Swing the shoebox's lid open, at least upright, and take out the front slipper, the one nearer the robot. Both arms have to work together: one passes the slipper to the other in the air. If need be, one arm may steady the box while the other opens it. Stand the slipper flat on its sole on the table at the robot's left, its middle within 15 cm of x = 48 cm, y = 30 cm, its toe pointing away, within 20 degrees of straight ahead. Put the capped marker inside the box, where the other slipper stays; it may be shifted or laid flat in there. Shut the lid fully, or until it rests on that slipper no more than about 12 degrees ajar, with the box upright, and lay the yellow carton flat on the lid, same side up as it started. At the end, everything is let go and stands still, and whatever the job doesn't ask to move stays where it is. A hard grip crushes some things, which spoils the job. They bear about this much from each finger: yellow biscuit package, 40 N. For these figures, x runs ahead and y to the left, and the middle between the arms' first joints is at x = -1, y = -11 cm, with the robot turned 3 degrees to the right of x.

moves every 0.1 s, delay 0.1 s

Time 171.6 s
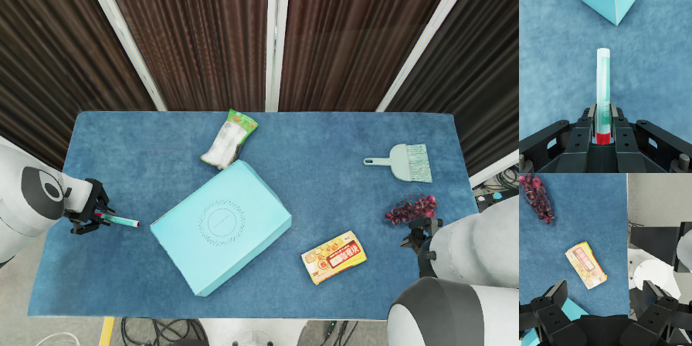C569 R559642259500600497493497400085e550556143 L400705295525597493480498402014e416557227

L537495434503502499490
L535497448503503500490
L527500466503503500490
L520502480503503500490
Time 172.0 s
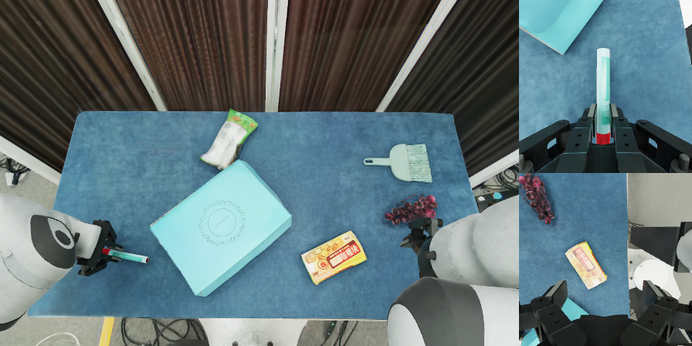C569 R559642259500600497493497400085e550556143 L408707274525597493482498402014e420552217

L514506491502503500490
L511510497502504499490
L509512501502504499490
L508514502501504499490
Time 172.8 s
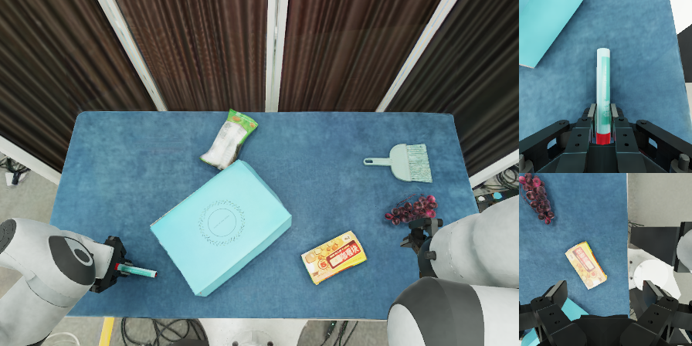C569 R559642259500600497493497400085e550556143 L412713267524597494481499402014e421553219

L506499508501503498490
L506499508501503498490
L505499508501503498490
L503499507
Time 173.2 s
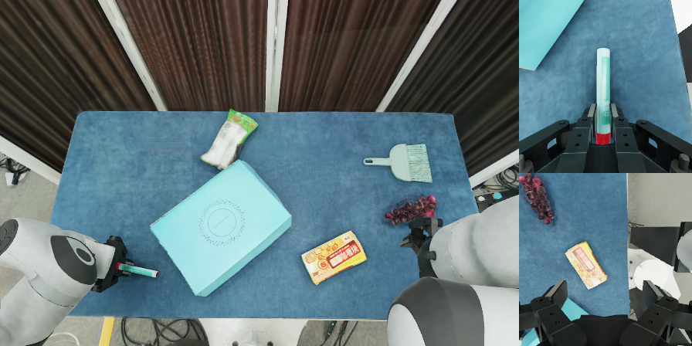C569 R559642259500600497493497400085e550556143 L413713268524597495480500402014e421553219

L502500504
hold
hold
hold
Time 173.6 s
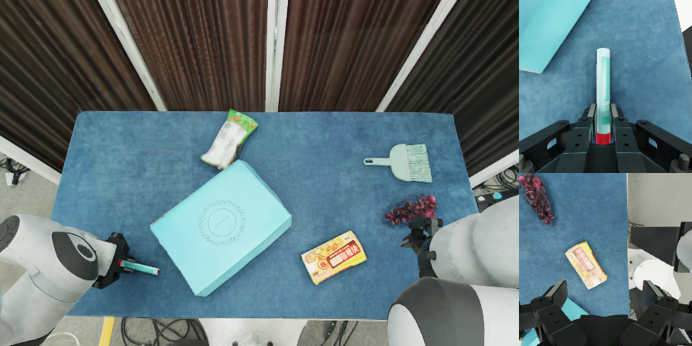C569 R559642259500600497493497400085e550556143 L413713269525597495478501402014e421553220

hold
hold
hold
hold
hold
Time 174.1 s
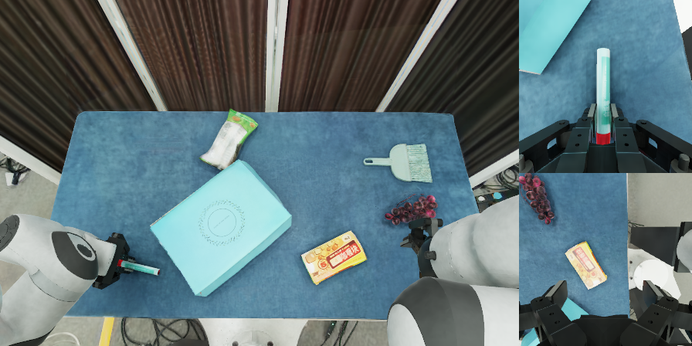C569 R559642259500600497493497400085e550556143 L413713269525597495478500402014e421554220

hold
hold
hold
R500500500500500500460 L500499500500500500514
R500500500500500500460 L500499500500500500513
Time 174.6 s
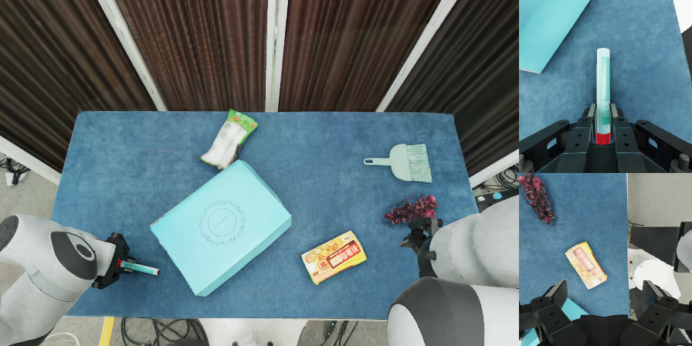C569 R559642259500600497493497400083e550556143 L413713269526597495478500402014e420554220

R500500500500500500460 L500499500500500500513
R500500500500500500460 L500499500500500501506
R496503505500498502460 L500493500
R492506510500496503460 L499487500
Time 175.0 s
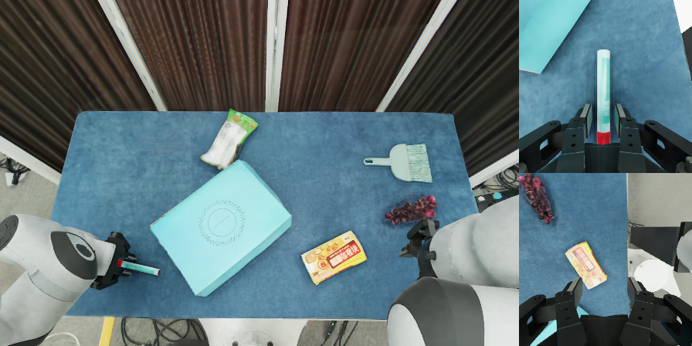C569 R559642259500600497493497400047e550556143 L413713269526597495478500402028e421553220

R481515524499490508460 L499470499
R470524537498485513468 L498454498
R460534553496480518478 L503450494498495499500
R454541564495477520488 L508452490496491498500
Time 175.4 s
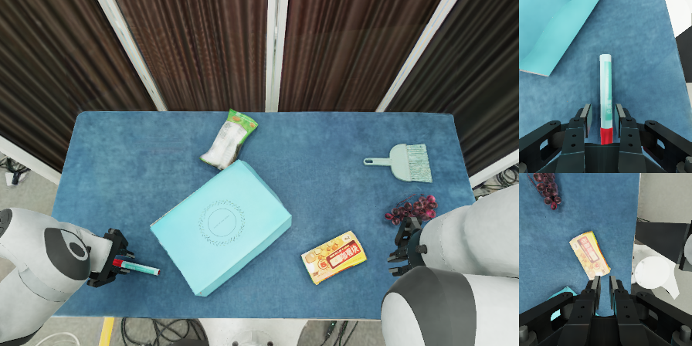C569 R554645264493600498503499400007e552554149 L414707270527596493477500403028e422551214

R452545572494475521500 L517465482490482493500
R451548576493474521500 L524478478484474489500
R452549578494473521500 L530490475480468486500
R452550580494473521499 L535497476478465484500
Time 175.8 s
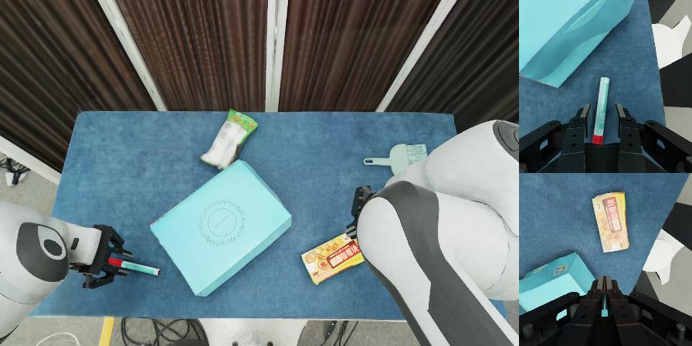C569 R539655281472596491529500404001e555549176 L419696267537592489494491401028e425549203

R453553578495470522499 L538500477477463483500
R452555575494468524499 L539503478476463483500
R457562566495474520499 L539505477475463483500
R461569559496481515499 L539506477475463483500
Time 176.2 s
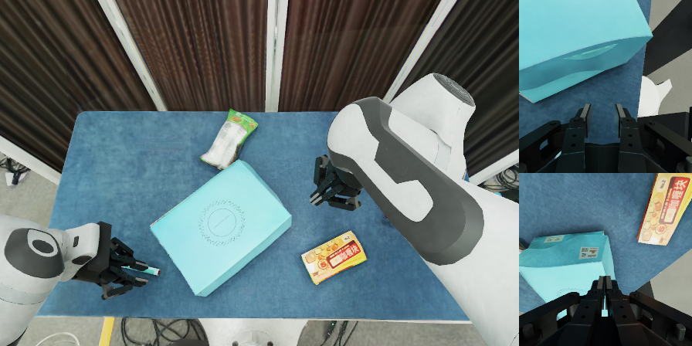C569 R524670303455586477557507418001e550555212 L433694261560579488528465411028e424549204

R471572540496488509499 L535506478476466484500
R480570523497493506499 L532506480478469485500
R489555512498496504499 L523505483483476489500
R495540509499499503499 L516505487487482493500
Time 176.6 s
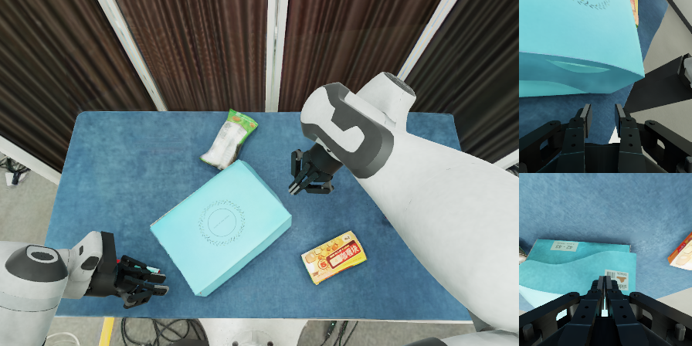C569 R517689311453583470564509424001e547566231 L442695256574567494544445429028e422549207

R498521508 L508504490491489496500
R498509509 L504503493493494498500
R498503508 L501502495495496499500
R498502507 L500503495496497500500
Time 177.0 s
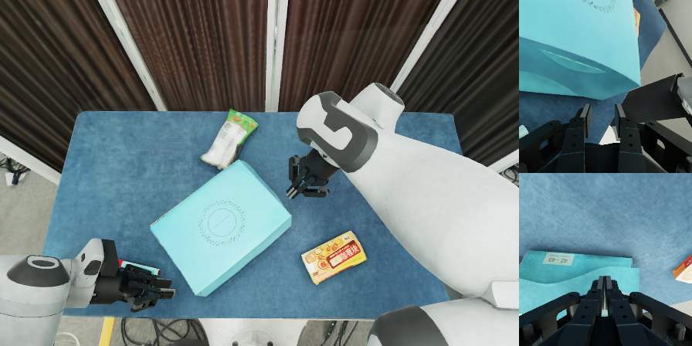C569 R517696311453582468565508424001e546570236 L445695255578563497548438438028e422550208

R497503505 L500503495496498500500
R497504504 L500503495496498500500
R498504504 L501503495497498500500
R499504503 L501502496
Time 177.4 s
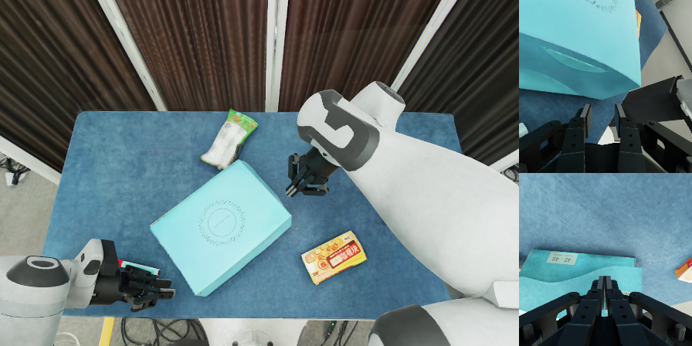C569 R516695312451582469564509424001e546571236 L445696254578563497549437440028e422550208

R500504502 L501502497
R500502502
hold
hold
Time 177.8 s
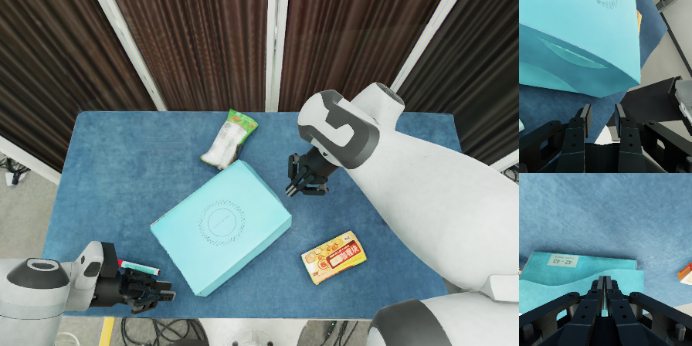C569 R516696313451581469564510424001e546571237 L445696253578563497549435442028e421550208

hold
hold
hold
hold
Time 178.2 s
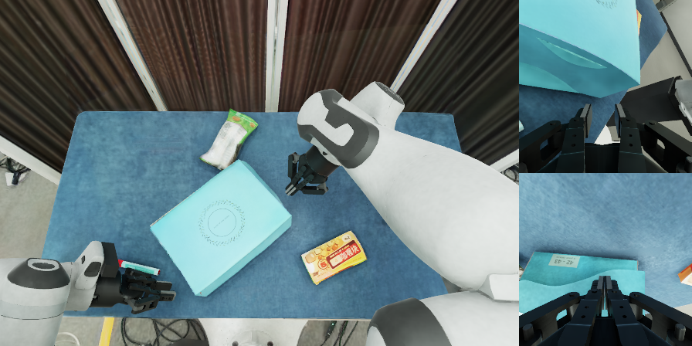C569 R516696313451581469564510424001e546572237 L445696253578563497549435442028e421550208

hold
hold
hold
R496501495 L502501504500500501472
R492502492 L506502506500500500472
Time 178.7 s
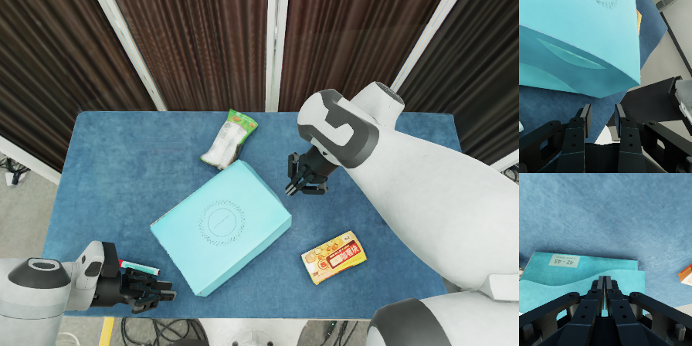C569 R516696313451581469564510424001e546572237 L445696253578563497549436442026e422550208

R486504487 L512504511500500500475
R482505482 L516505514500501500484
R482505481 L516506515500501500493
R484503480 L515507514
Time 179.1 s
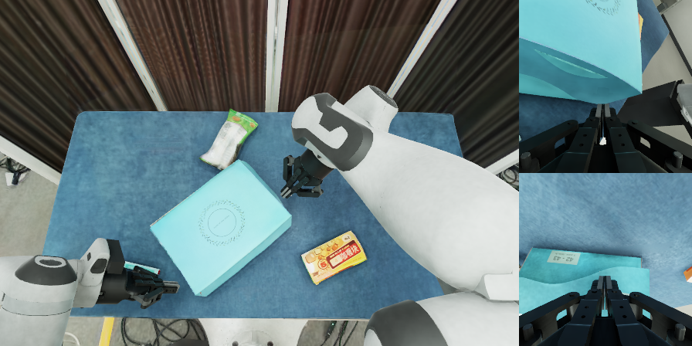C569 R512698311450581469564510424001e546572237 L448696256578563498550436442001e422550209

R490500485 L510506510
R495497488 L505505507
R497496489 L502503505
R497496489 L501502505
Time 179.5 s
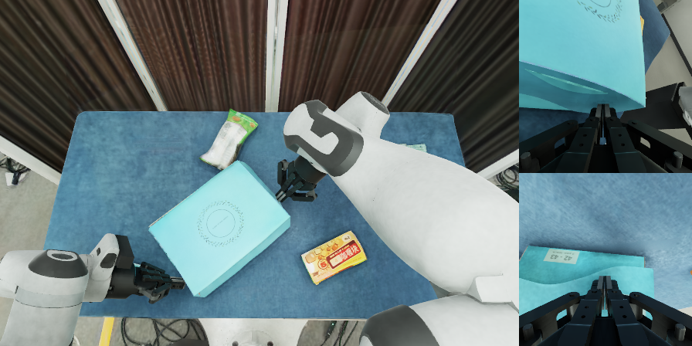C569 R510699310451581469564510424001e545571237 L451697258578563497550436442001e423551212

R497496489 L501502505
R497496489 L501502505
R496496490 L501501505
R495496491 L501501505
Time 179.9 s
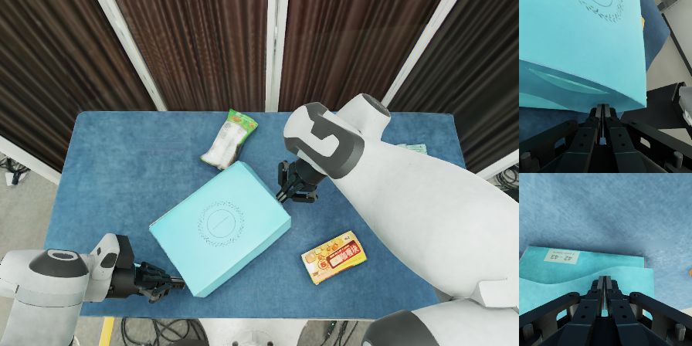C569 R510699309451582471564511424001e545570236 L451698258578563497550436442001e423551212

R494496492 L502500505
R494497493 L502500505
R494498493 L502500505
R494498494 L502500505
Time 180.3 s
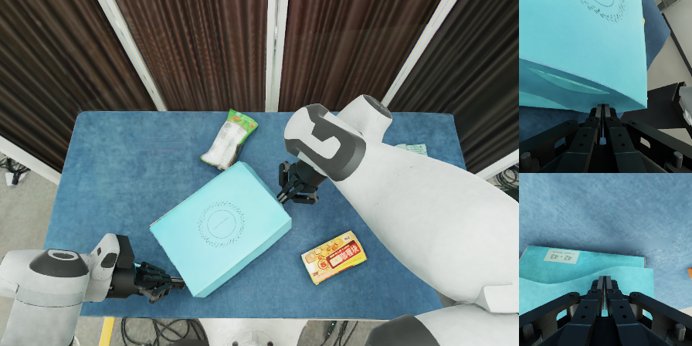C569 R510699308451582471563511423001e545569235 L451698258578563497550436442001e423551212

R493498494 L502500505
R493498494 L502500505
R493498494 L502500505
R493498494 L502500505
R493498494 L502500505
R493498494 L502500505
R493498494 L502500505
R493491495499498502499 L502493503
R494485495 L503487502
R494469496501498504499 L503469500
R494454497503498505499 L504451499
R492441499504498507499 L501435502
R490434499504498508499 L498425505
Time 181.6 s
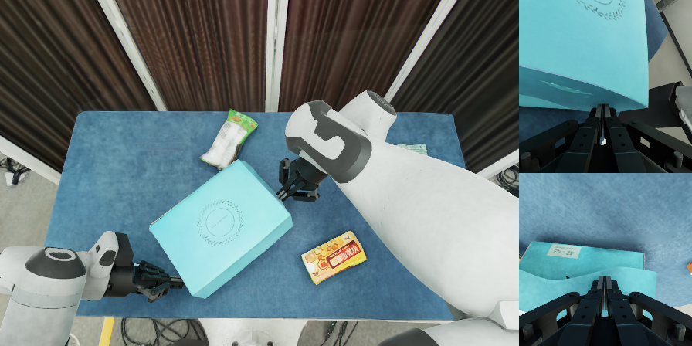C569 R510693310451583474563514424001e545567231 L451693258578563495549435442001e424550207

R486433502504498508499 L491423510504499502499
R482436505503498508499 L487425513506499504499
R476441510503498508499 L481431518508499506499
R471446515502498508499 L478436522508499506499
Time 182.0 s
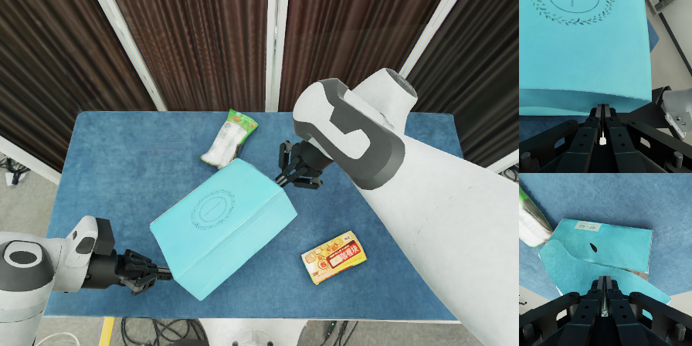C569 R508675313447582480563523425001e547561223 L448675262576565497550438440001e429548186

R465452522502498508499 L474443527508499506499
R461456527502497508499 L472449530508500506499
R457463532502497508499 L469458533507501506499
R454469536501497508499 L467464536507501506499
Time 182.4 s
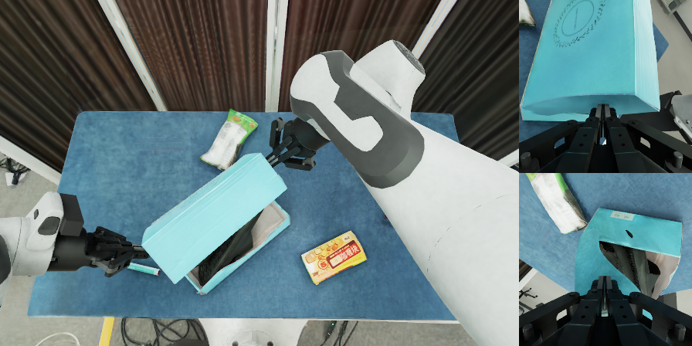C569 R502661320442581487561531427001e547559221 L440660272571570506556449435001e433549176

R451479541501497509499 L466473539506501506499
R449487545501496509499 L464481542506501506499
R448498547501496508499 L462493545506502506499
R447505549501496508499 L460502548506502507499
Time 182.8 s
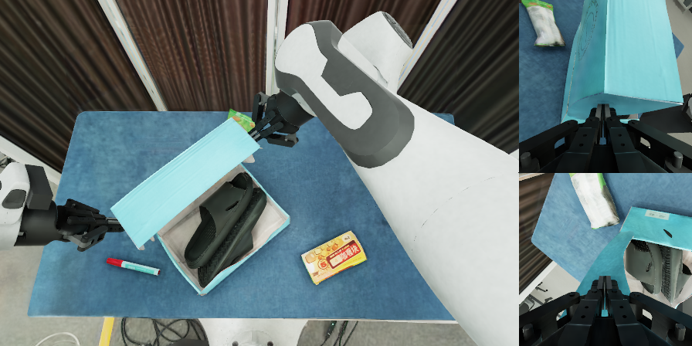C569 R492653331438578491559539429001e545562225 L429652284565575513560459432001e431549179

R447513549502497508499 L460512549507503507499
R447518550503497508499 L460519549507503507499
R449525549504498508499 L463527547508503507499
R451530548504497508499 L465532546508503506499
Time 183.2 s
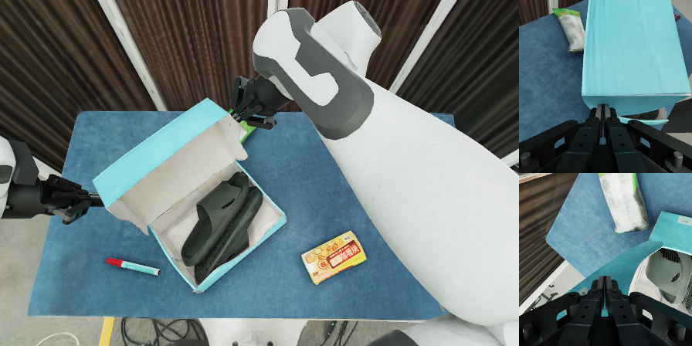C569 R481656343434575494557545431001e542570235 L417655297559579519563470429001e427548191

R455538544505497508499 L470540542508503506499
R458545541505496508499 L473547537508502506499
R463550535505496508499 L479551531508502506499
R467551530505496508499 L484553525507503506499
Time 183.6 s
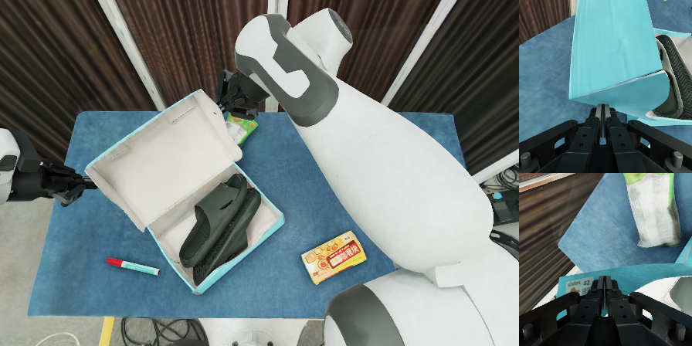C569 R471665354430572498554551434001e539582244 L407666309553581526565481427001e421549205

R474551524505497507499 L492550519507503505499
R479548521505497506499 L496546515506503504499
R484542517505497506499 L501538512506503503499
R487536514504498505499 L504530510505503503499
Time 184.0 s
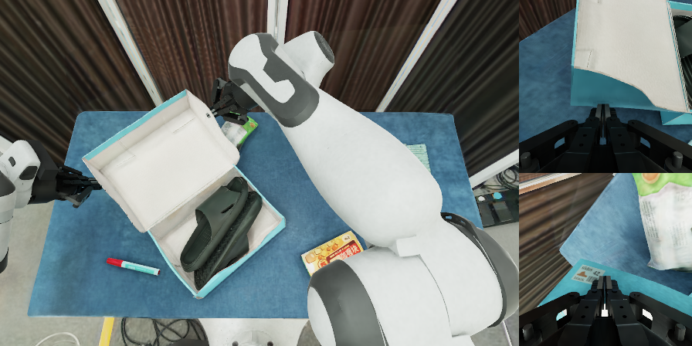C569 R465679359427568500553556436001e537592251 L402682313547582531566490426001e417553217

R490529512504498505499 L505522509505503503499
R491524511504498505499 L506516508505503502499
R492516510503498505499 L507508508504503501499
R493510509502498504499 L507501507503503500499
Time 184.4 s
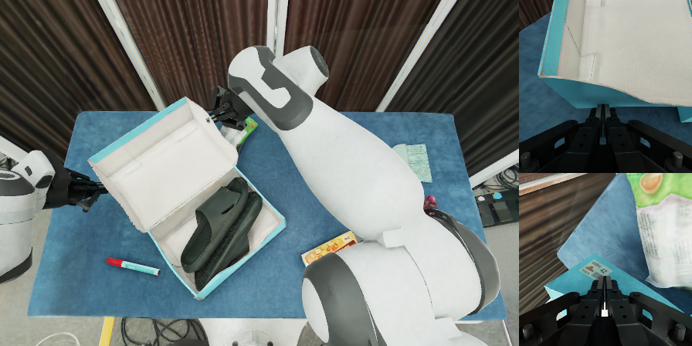C569 R464687361426567502552559438001e536597253 L401691314545583533566494425001e416555223

R493506509502498504499 L507496507503503499499
R494504509502498503499 L507494507503502499499
R494504509502498503499 L507494507502502499499
R494504508502498503499 L507494507502502499499
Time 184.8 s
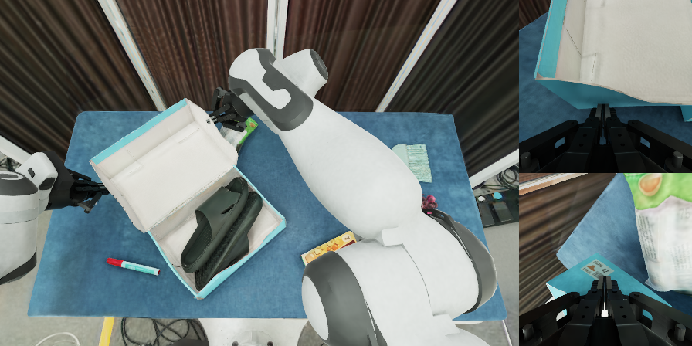C569 R464688361426567502552559438001e537599254 L401692314544583534566495425001e416556224

R494504508502498503499 L507494506
R495503506501498503499 L507494506
R495501504 L507495505
R495498503 L506495504
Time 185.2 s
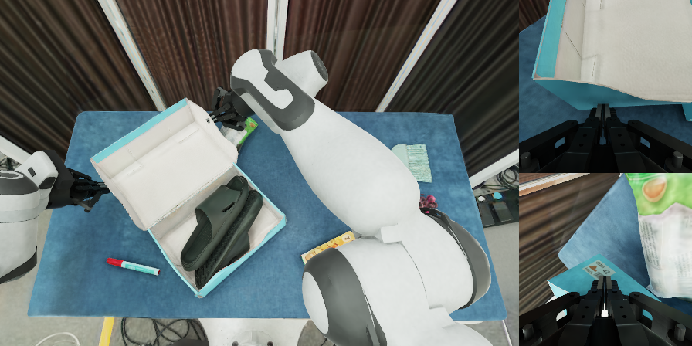C569 R463690362424565502551561439001e537601255 L401691315544583534565496424001e416556224

R495496502 L506495504
R496495501 L506495504
R496495501 L506495504
R497496500 L506495504
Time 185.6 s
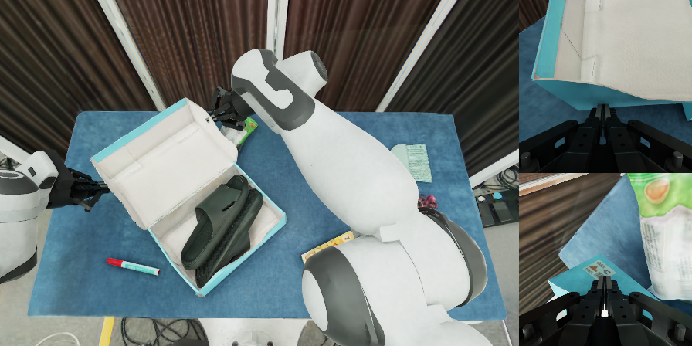C569 R463689363424565502551561440001e537602255 L401691315544583534565496424001e416556224

R497497500 L506495504
R498498499 L506496503
R498498499 L506496503
R498498499 L506496503
R498498499 L506496503
R498498499 L506495503
R498498499 L506495503
R498498499 L506495503
R498498499 L506495503
R498498499 L506495503
R502496504500499500540 L503494501
R507495508500499500540 L500493498
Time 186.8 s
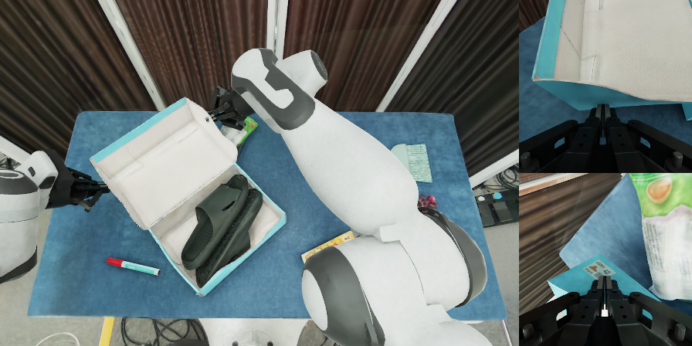C569 R463689363424565502551562440002e537602255 L401691315544583534565496424001e416556224

R517490512500500499540 L493490490
R529488515499500498535 L485487482
R537483504495501487525 L487481471
R543478494491502477516 L489475460
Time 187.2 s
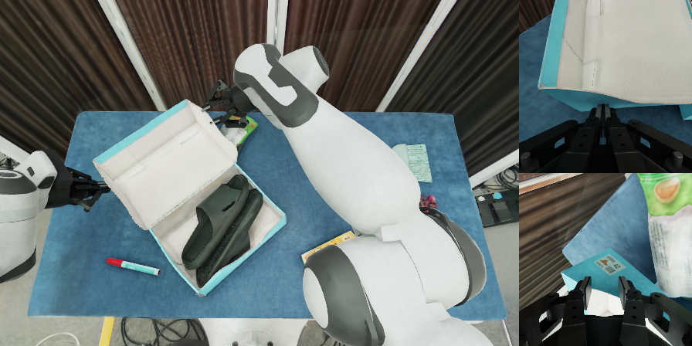C569 R464687364423563500551562440037e537602255 L401690315545582534565496424001e416555223

R546471472487503465506 L503469448
R546462453484504458500 L517464439
R547464436491503461500 L533465435498501502499
R551471424498501468500 L543467433496500504499
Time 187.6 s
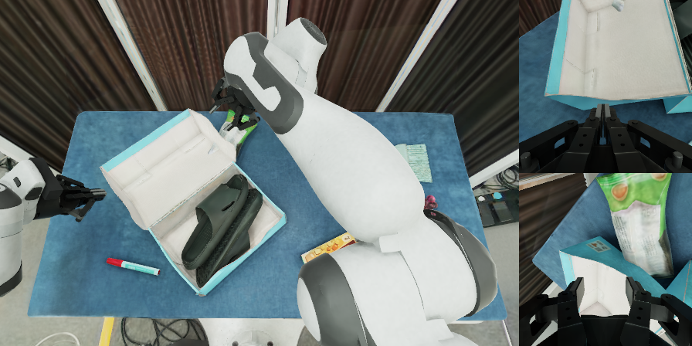C569 R471682356443581489566537435048e535595251 L402684306546582535564497424001e419552213

R557485415505498477500 L553477437490500513499
R563496410510496483500 L556486441484499522499
R566503406512495488500 L557495447481499527499
R567507401513493490500 L554500453481498529499
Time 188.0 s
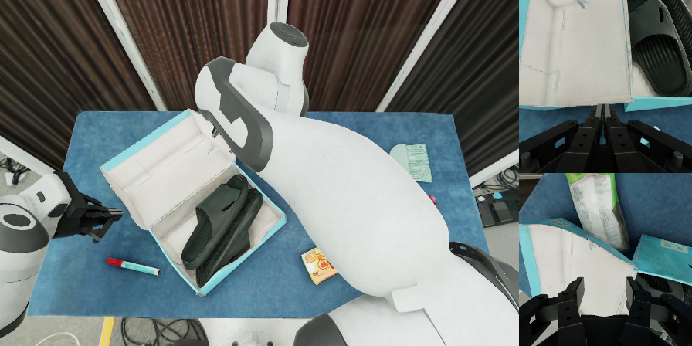C569 R476678336461591489576525439048e532575237 L419678292538589524563494422001e428548195

R563507406513493491500 L541504459485497527499
R557503414513494492500 L529506465487497524499
R547497434512496493500 L512505473491496518499
R539493452510497495500 L500504479493496514499
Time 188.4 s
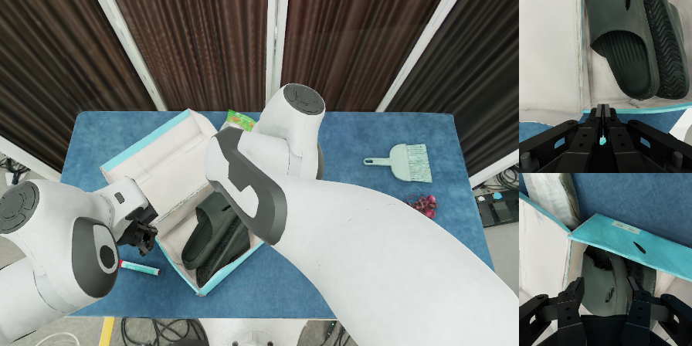C569 R487684309468595494582525449048e536560220 L440679283513599508563498422001e439549184

R532491472508499496500 L489503483495496509499
R527491487506500497500 L483502486497497507499
R523491496505501497500 L480501488498497505499
R521493500505502498500 L480501488498497505499
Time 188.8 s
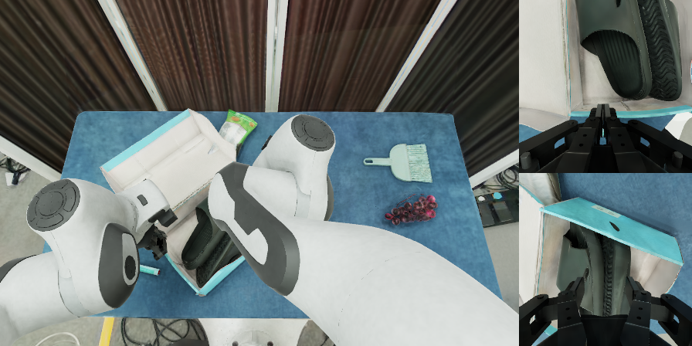C569 R490683302469595496584525452048e539556213 L442679281509599506563499423001e441549182

R520494502504502498500 L481501488498497505499
R520494501504502498500 L482501488498498505499
R518494500503501498500 L485500490499498504499
R514494500 L490499493
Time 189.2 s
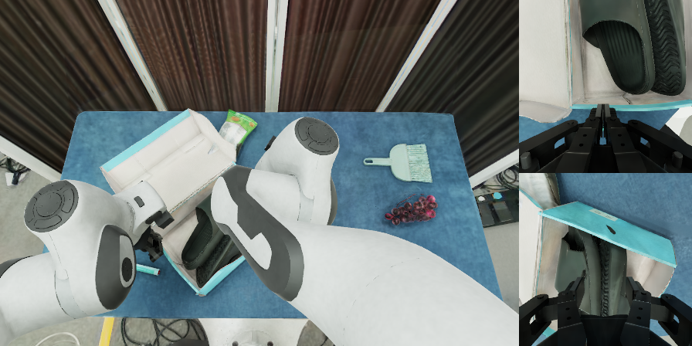C569 R493683302470595499584525452048e539555212 L439680280507600505565499424001e441549182

R508496499 L495499496
R503498500
hold
R498502501 L502500501
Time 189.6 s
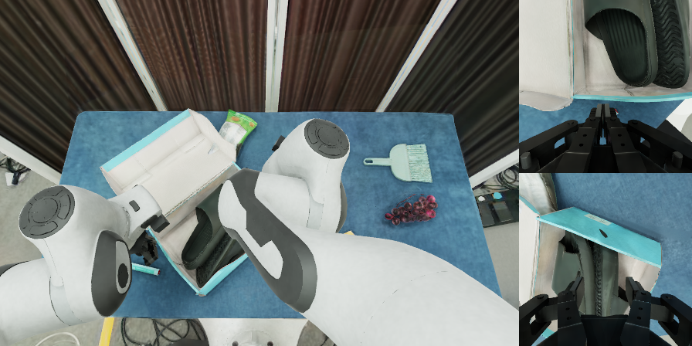C569 R496681302471596501584526452048e541554209 L436679278504600505565501424001e442550179

R498503501 L502501502
R498503502 L502501502
R498503502 L501501502
R498502502 L501501502
R498502502 L501501502
R498502502 L501501502
R498502502 L501501502
R498502502 L501501502
R498501502 L501501502
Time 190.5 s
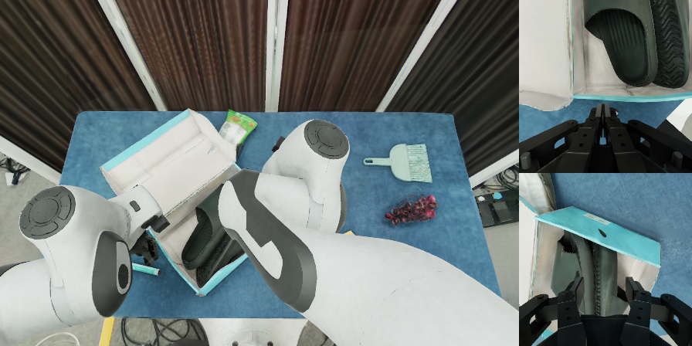C569 R496681302471596500584525452048e541554209 L436679278504600505565501424001e443550179

R498500503 L501500502
R498499502 L501500502
R499499502
hold
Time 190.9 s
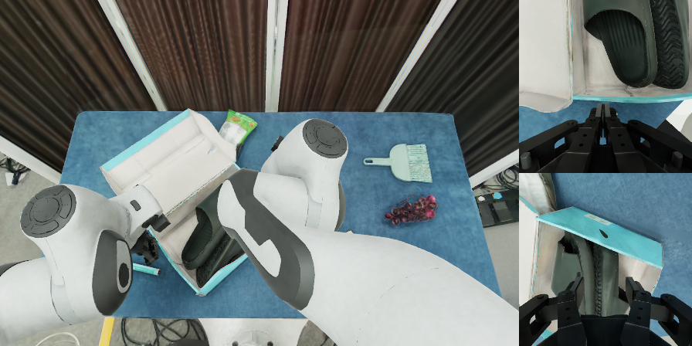C569 R495682302471596500584525452048e541554210 L437680278505600505565501424001e442550180

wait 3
R499505499 L500505499
R499510498500501500500 L501510499
R497520497500502500500 L501517499500501500499
R495529496500503500500 L501522499
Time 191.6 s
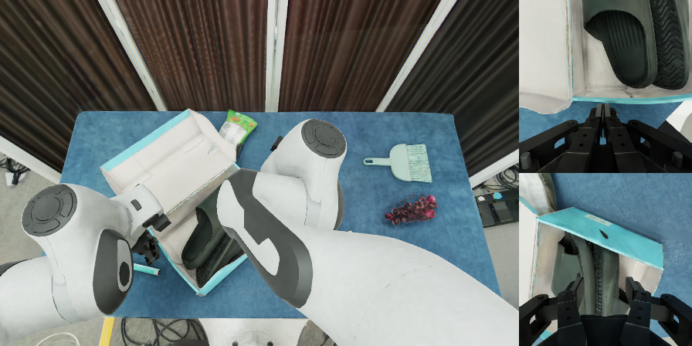C569 R495683302472596500584525452048e540555211 L437680279505600504565500424001e442549181

R494531495500503501500 L501525498
R494530495500503501500 L501526498
R494527496 L501523498
R494523497 L501521498
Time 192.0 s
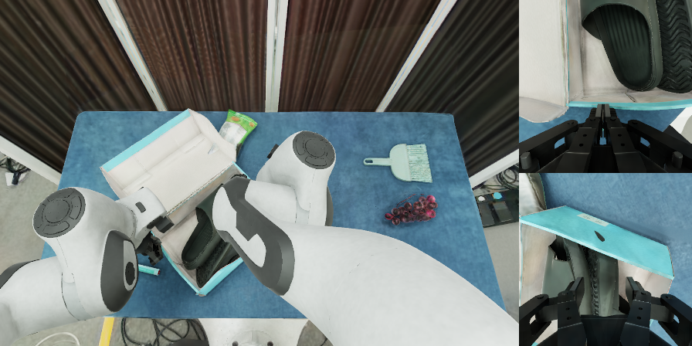C569 R494691302473596501583524450048e537557215 L437686279506600504565499424001e440548188

R494519498 L500514498
R495516500 L499509498
R496510501 L498505498
R497505501 L498504498
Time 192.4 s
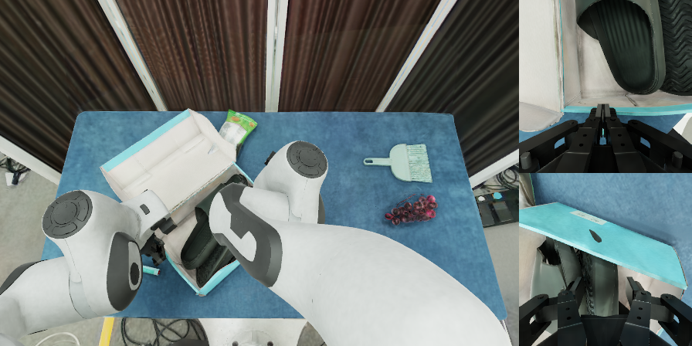C569 R492697301473596501583524450048e536560219 L438690279506600504565499424001e438548192

R498503501 L498504498
R498502501 L498504498
R498501501 L498504498
R498501501 L498504498
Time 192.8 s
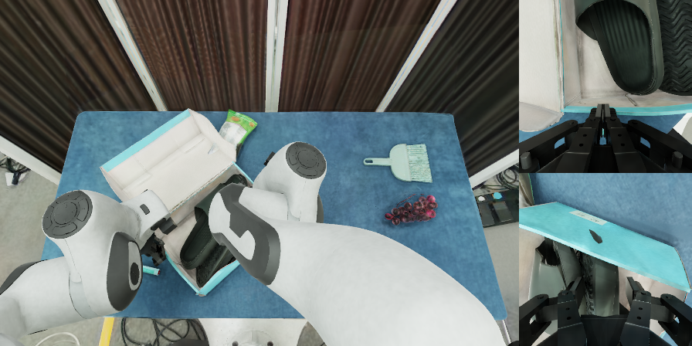C569 R492698301473596501583524450048e535560219 L438690279506600504565499424001e438548192

L498505498
L498504498
L498504498
L498504498
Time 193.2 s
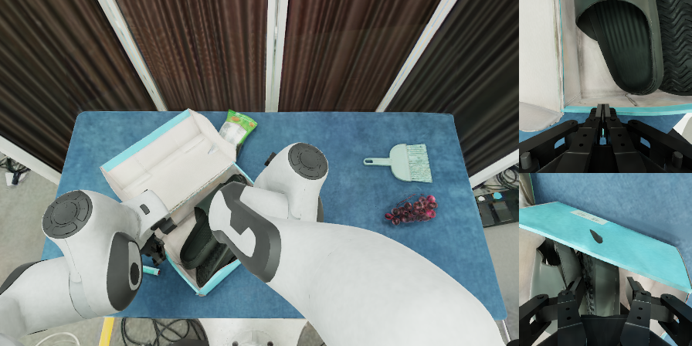C569 R492698301472596501583525450048e535560220 L438690279506600504565499424001e438548192

L498504498
L498505498
L498505498
R500500500500500500460 L498504498
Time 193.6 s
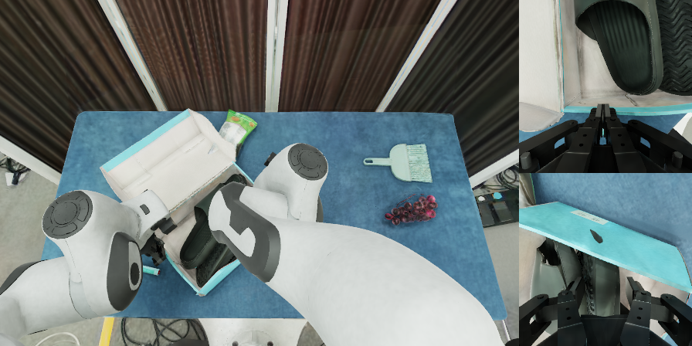C569 R492698301471596502583525450048e535560220 L438690279506600504565499424001e438548192

R500500500499500500460 L498504498
R500500500499500500460 L498504498
R502501498499500500464 L498504497
R503501498499500500467 L498504497
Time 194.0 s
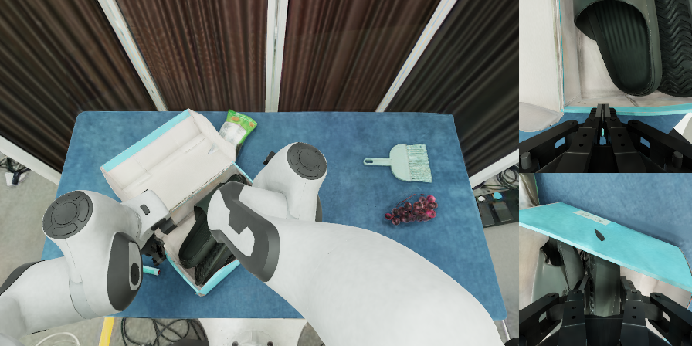C569 R491698302471596502583526450033e535560220 L438690279506600504565499424001e438548192

R503501497499500500468 L498504497
R502497498499501499468 L498504497
R501493498 L498504497
R500485499498502499490 L498503497
R499477499498504498490 L498503497
R499467499498504498490 L498503497
